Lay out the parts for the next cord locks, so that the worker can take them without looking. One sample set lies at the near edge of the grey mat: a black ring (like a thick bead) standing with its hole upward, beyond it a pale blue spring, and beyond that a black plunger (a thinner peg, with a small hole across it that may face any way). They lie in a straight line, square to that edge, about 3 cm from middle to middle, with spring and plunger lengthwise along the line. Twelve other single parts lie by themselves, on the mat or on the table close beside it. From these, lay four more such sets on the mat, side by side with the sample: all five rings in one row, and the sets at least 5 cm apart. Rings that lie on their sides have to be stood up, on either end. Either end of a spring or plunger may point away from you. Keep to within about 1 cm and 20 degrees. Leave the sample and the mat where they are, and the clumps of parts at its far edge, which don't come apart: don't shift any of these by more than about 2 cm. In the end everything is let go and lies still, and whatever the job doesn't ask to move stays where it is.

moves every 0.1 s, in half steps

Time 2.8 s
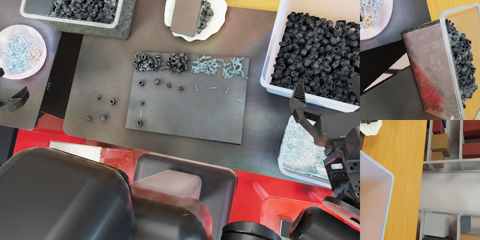C579 R548650290493526596600500508094e518673171 L356684304547557568582500443095e363665187

R486498495491486499500
R475496490482474497500
R478488489482470495500
R478488489482470495500e603460507
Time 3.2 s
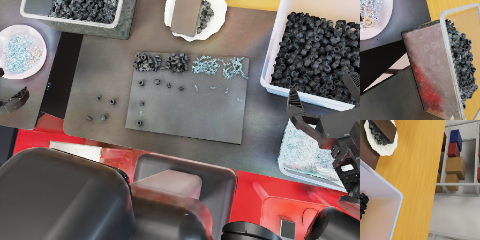C579 R541649288475537590596501526094e532669174 L356684304547557568582500443095e363665187

R478490489483470493500e602448501
R482494487482472490500
R478496487481470492500
R474492489482470490500
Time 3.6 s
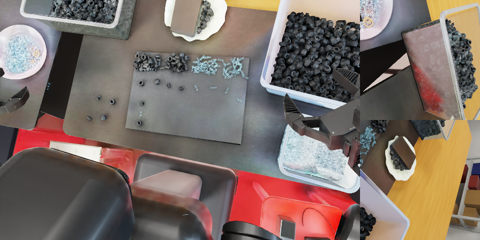C579 R536648286459550577588500547094e551658175 L356684304547557568582500443095e363665187

R475492490484470488500
R474494489484468488500e576418510
R474496489482468487500e572410509
R476498488483470486500
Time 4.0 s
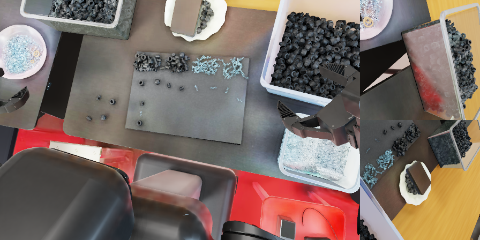C579 R531647284449561561577500564094e564645178 L356684304547557568582500443095e363665187

R472496488486470485500
R472496488486470485500
R471496489486468485500
R471494489487468484500e537416534
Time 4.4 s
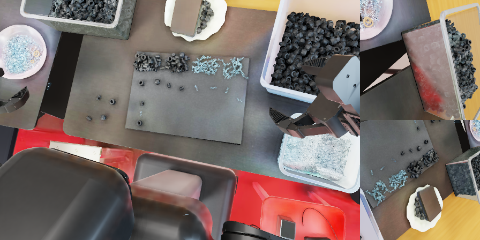C579 R524645281444573540558500581094e574628185 L356684304547557568582500443095e363665187

R471496489488468482500
R472496488488468482500
R472496488490470483500
R474496489493470483500
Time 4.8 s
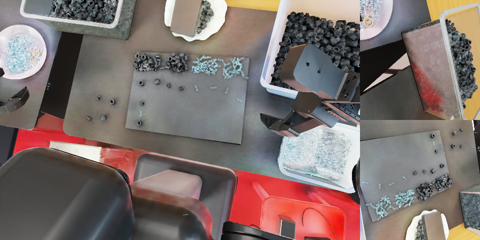C579 R517644278447582522538500592094e579612192 L356684304547557568582500443095e363665187

R485498494495482489500
R486498495495484489500
R483496493496482488500
R483496493496482488500
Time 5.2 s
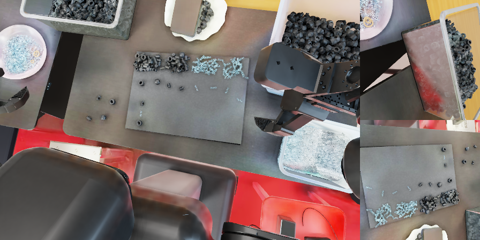C579 R514644277452587513525499597094e580602197 L356684304547557568582500443095e363665187

R489498495497488493500
R492498497499490494500
R492500497499490494500
R492500497499490492500
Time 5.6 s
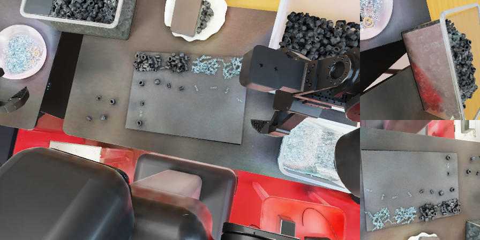C579 R512643276455589509518499598094e580597199 L356684304547557568582500443095e363665187

R492500497499490492500
R491498496499490494500
R492498497498492496500
hold
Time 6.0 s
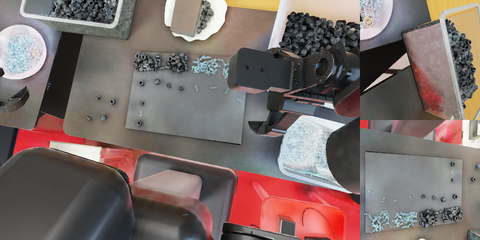C579 R510643275458591505512500599094e579592202 L356684304547557568582500443095e363665187

hold
hold
hold
R479516509502494497494
R457532516502486494494
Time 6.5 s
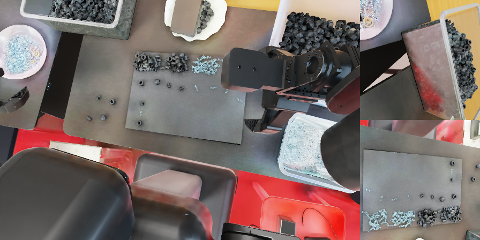C579 R507645277459591505508498600093e578588206 L356684304547557568582500443095e363665187

R449542518500482493494
R447544519500484493488
R449544518500484493488
R449544518501482491488
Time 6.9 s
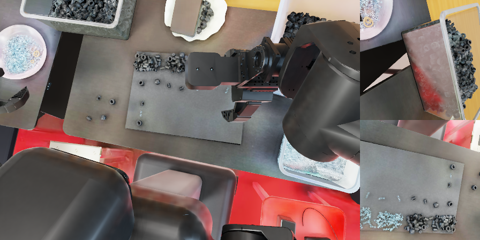C579 R498653280463593502498497600082e573578217 L356684304547557568582500443095e363665187

R447544519501482491488
R446544518500482493488
R447544519502484494488
R446544521503484492488
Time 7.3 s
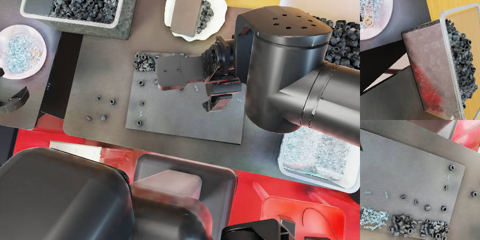C579 R485662285469595499484496599065e564572236 L356684304547557568582500443095e363665187

R445544520503482492488
R445544520502482494488
R446544521503482492488
R446542521505482493488
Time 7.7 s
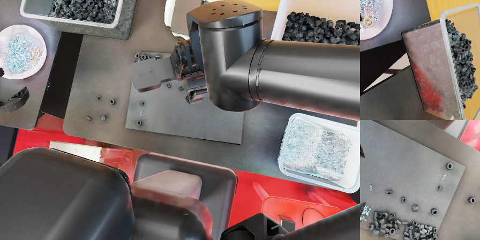C579 R474671289474597497471495596051e552571251 L356684304547557568582500443095e363665187

R445542522505482493488
R445544522505482493488
R443542521506482495488
R446542521505484496489
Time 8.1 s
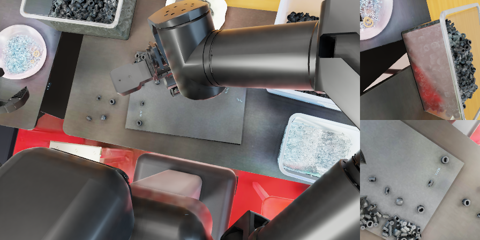C579 R463680293479598498459493591036e539574262 L356684304547557568582500443095e363665187

R445542522503482495492
R445544522505482493500
R443544521506482495500
R443544521506482495500e449548535
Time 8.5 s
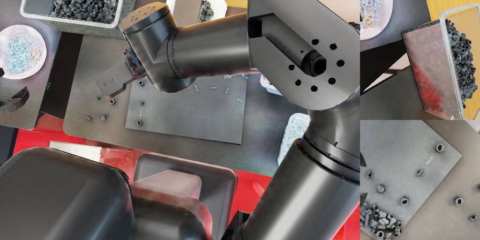C579 R452689298483599499447492585030e527580271 L356684304547557568582500443095e363665187

R446542521505484496500e453554533
R447540516504486498500
R457534516505486496500
R468528514505488496500
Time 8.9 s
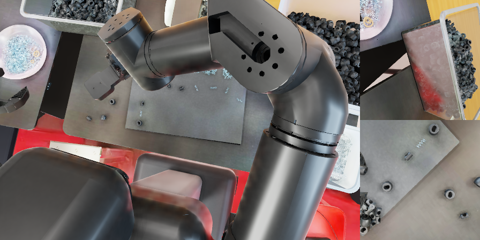C579 R442696301485599501438490578030e518588276 L356684304547557568582500443095e363665187

R478524511504492498500e489546512
R481518509501494498500e499550509
R482514502
R485510507503496500500
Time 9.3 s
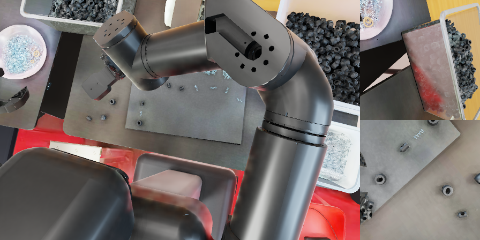C579 R439699303487599501435490576030e516595277 L356684304547557568582500443095e363665187

R489512505503494500500
R492512501e505534503
R495512504501498498500e509540504
R491512499
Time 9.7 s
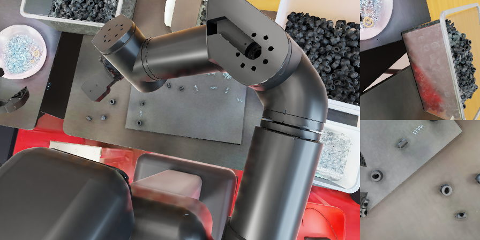C579 R438701303487599502433490574030e516599278 L356684304547557568582500443095e363665187

R492510501502496501500
R493506503
R498504503e504522501
Re504520501
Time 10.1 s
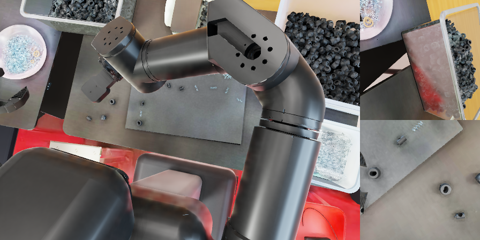C579 R436702304487599503432489573030e515602278 L356684304547557568582500443095e363665187

hold
hold
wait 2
R495512487
R488524475
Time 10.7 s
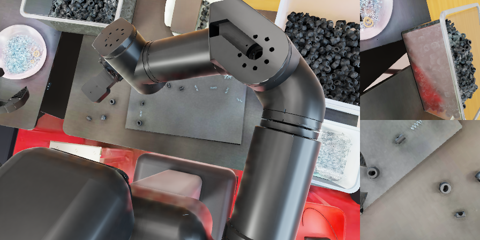C579 R436704303487599503433489573030e516604278 L356684304547557568582500443095e363665187

R490534473500498497500
R496536485e498544499
R500526497e507546497
R501518496
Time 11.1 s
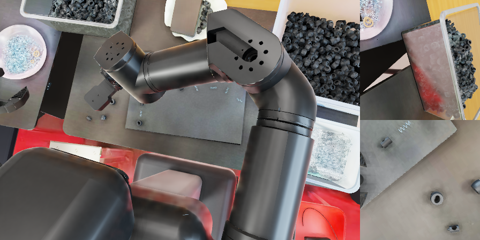C579 R435709300488599503432490572030e515610278 L356684304547557568582500443095e363665187

R499508502
R500506503
R500504503500500500494e507520497
R500502500500500500494e507518497
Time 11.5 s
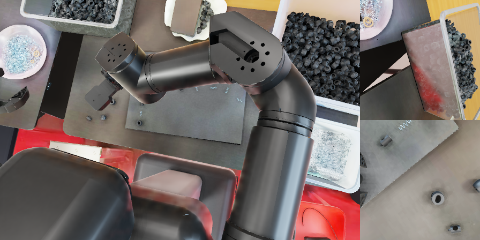C579 R435710300488599503431490572029e515612278 L356684304547557568582500443095e363665187

R500502497499502502488
R498500499500500500488
R501500498500500500488
R501500498500500500490
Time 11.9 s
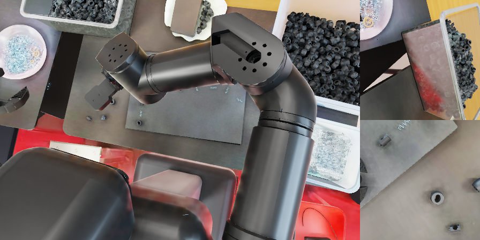C579 R435710300488599503432490573016e515613278 L356684304547557568582500443095e363665187

R500500500500500500491
R500500500500500500495
R500500500500500500495
R500486500500500500495
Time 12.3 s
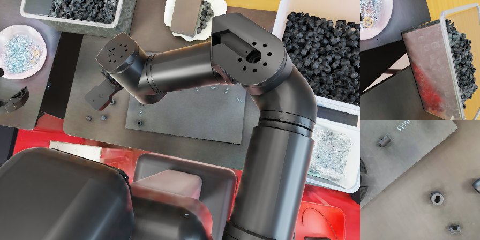C579 R435710300488599503432490573016e516613278 L356684304547557568582500443095e363665187

R500474500500500500504
R499464502
R499464502e514498498
R499478502e511506498
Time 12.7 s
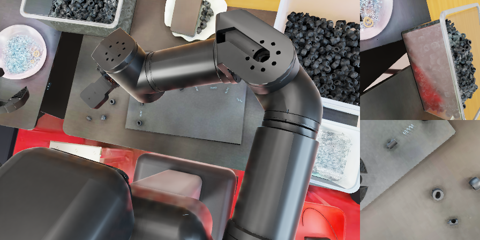C579 R435704300488599503432490572016e517611278 L356684304547557568582500443095e363665187

R497494498
hold
hold
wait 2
R518500478500504497500
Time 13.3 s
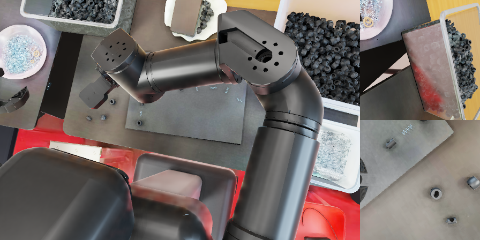C579 R435704300488599503432490572016e518612277 L356684304547557568582500443095e363665187

R534500458498508496500
R540498443498510496500
R543498442499510494500
R539498442498508496500
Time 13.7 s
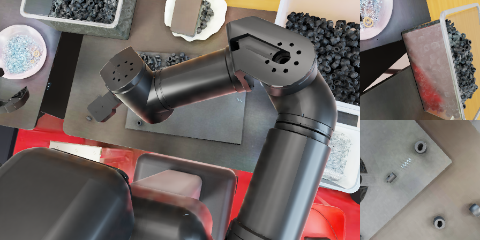C579 R444703289492600503438493578015e524612276 L356684304547557568582500443095e363665187

R539500442498510496500e530522489
R543500440498510496500e528526488
R538500439497508498500
R539500442498510496500
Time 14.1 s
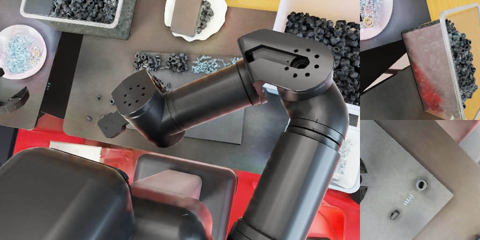C579 R453703278496600502444496583015e529616274 L356684304547557568582500443095e363665187

R538500443498510496500
R532500447498508496500
R523500465
R514510473498504499500
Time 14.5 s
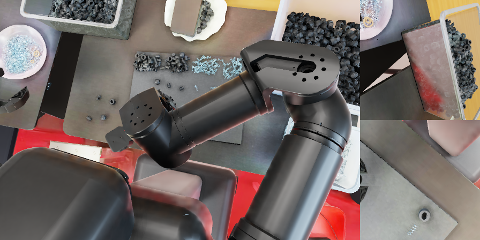C579 R459704270498600502449498586015e531620273 L356684304547557568582500443095e363665187

R514516480
R514518480497504498500
R513514485
R509512487498504499500
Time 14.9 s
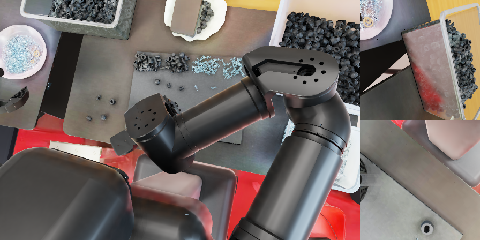C579 R461706267499600501451499587015e532622272 L356684304547557568582500443095e363665187

R507508490
R502510494
R500512500
R502514501
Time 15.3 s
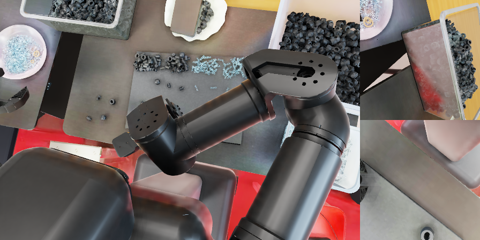C579 R462708265499600500452500588015e532624271 L356684304547557568582500443095e363665187

R500510503e494494505
R502508501e494492505
R499504504
R498504503501500498514
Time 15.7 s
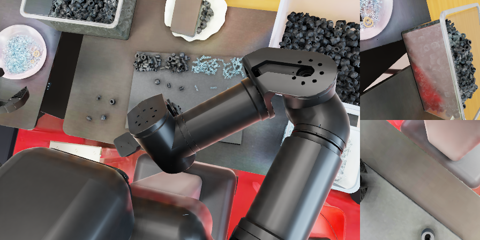C579 R462710265499600500452500588015e532624271 L356684304547557568582500443095e363665187

R499502502501500498511
R500502500500500500508
hold
hold
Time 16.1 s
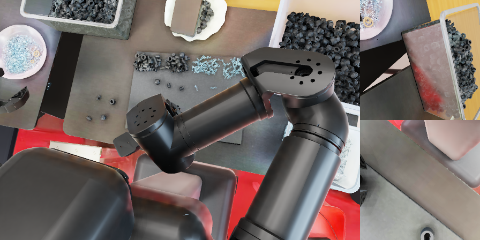C579 R462710266500600500452499588025e532623271 L356684304547557568582500443095e363665187

hold
hold
R502486501
R500472503
R503468534502504501500
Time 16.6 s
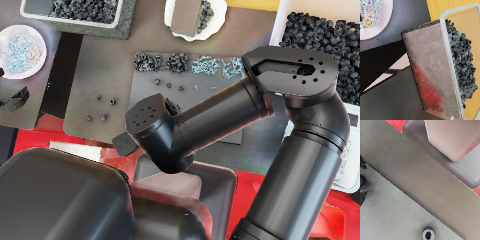C579 R462708266500600500452500588025e532622272 L356684304547557568582500443095e363665187

R507472559502508501500
R510480559501510498500
R510490559501508498500
R512496567500508500500
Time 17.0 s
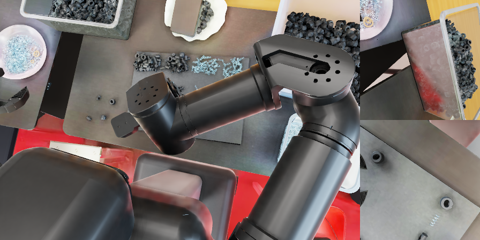C579 R464704277500600499457501590025e535616272 L356684304547557568582500443095e363665187

R517496570503508500500
R513496561503508500500e504470501
R510498549500506500500e500474503
R508498545
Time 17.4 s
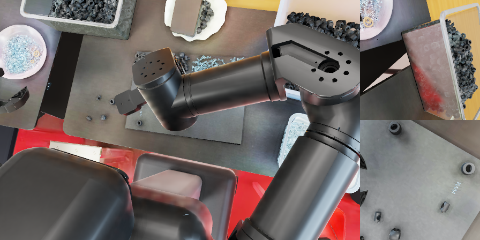C579 R466704288499600500461500592025e536611272 L356684304547557568582500443095e363665187

R507500535501504498500
R506498529
R504498522
R502498514
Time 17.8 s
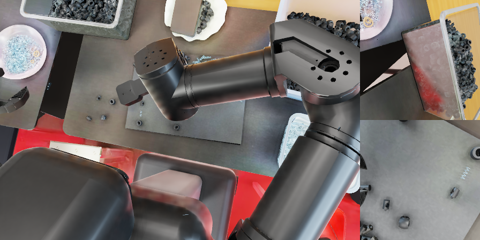C579 R467704293500600500463500593025e536610272 L356684304547557568582500443095e363665187

R502502511502502501500
R501504513
R502504514
R502504514500502500500
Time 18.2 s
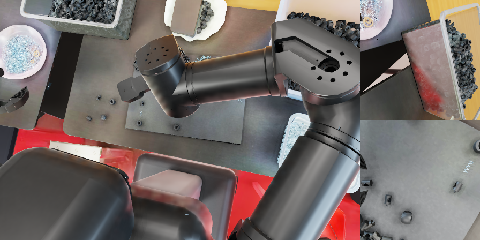C579 R467704294499600500463499593025e536610272 L356684304547557568582500443095e363665187

R504504512
R501504508
R499502504
hold
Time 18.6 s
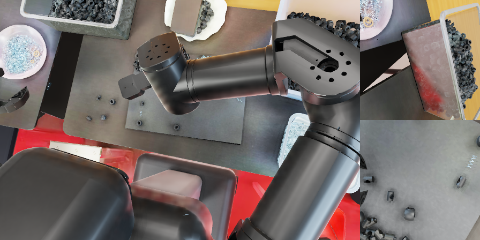C579 R467705296499600500464500593025e536610272 L356684304547557568582500443095e363665187

hold
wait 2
R496514499501494498500
R491528496501488498500
R495528494500492500500
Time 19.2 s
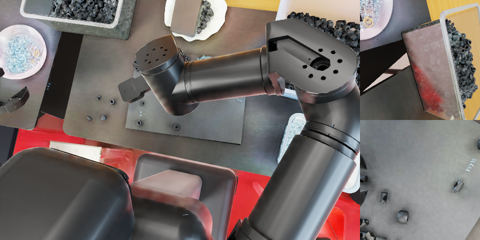C579 R466708296500600500460500591025e534611272 L356684304547557568582500443095e363665187

R501520498
R502512501
R502508501
R500504503500500500494
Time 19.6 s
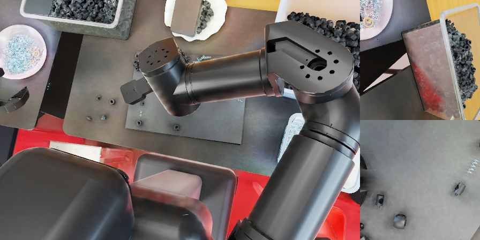C579 R466711295500600500459500591025e534613272 L356684304547557568582500443095e363665187

R500502503500500500494
R499500502500500500488
R500500500500500500488
R500500500500500500490
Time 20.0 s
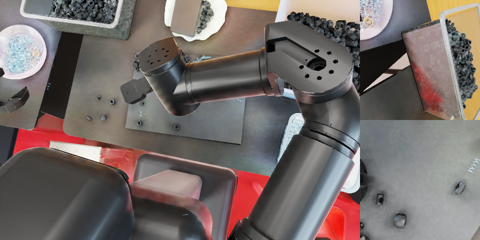C579 R466711296500600500459500591014e534613272 L356684304547557568582500443095e363665187

R500500500500500500492
R500500500500500500494
R500500500500500500495
R500500500500500500495
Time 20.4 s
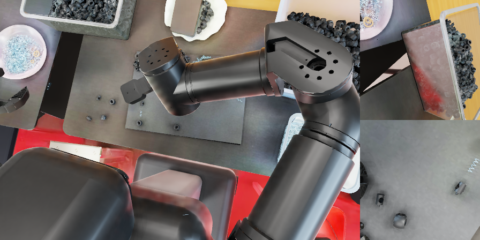C579 R466711296500600500459500591008e534612272 L356684304547557568582500443095e363665187

R500500500500500500495
R500486500500500500504
R500472500
R499464502
R499464502
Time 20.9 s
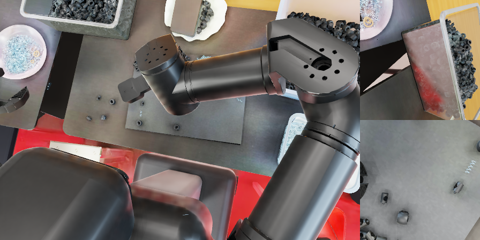C579 R466706296500600500459500591008e535610272 L356684304547557568582500443095e363665187

R500476500
R500490500
hold
hold
R516498487500484500500
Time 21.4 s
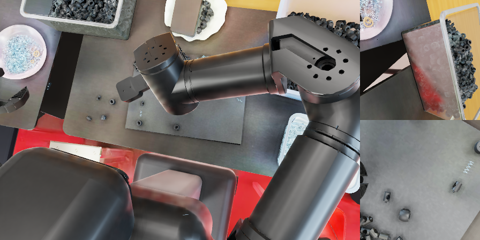C579 R466704295500600500457499590008e536608272 L356684304547557568582500443095e363665187

R532498479500468500500
R546500473501462498500
R546500473501462498500
R547500472498462499500
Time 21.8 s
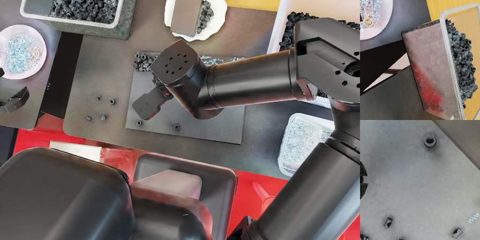C579 R474704290499600501434499575008e544601268 L356684304547557568582500443095e363665187

R546500473498462499500
R546500473501462498500
R547500472501462498500
R547500472500462500500
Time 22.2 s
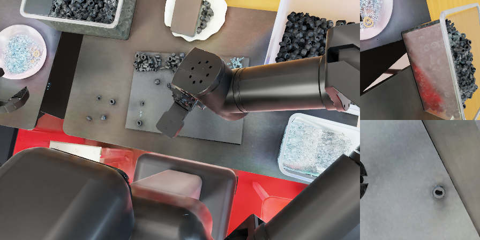C579 R482704284499600501416499554008e551595262 L356684304547557568582500443095e363665187

R546500473500462500500
R543502474501462498500
R539504476500466497500
R526504484498480499500
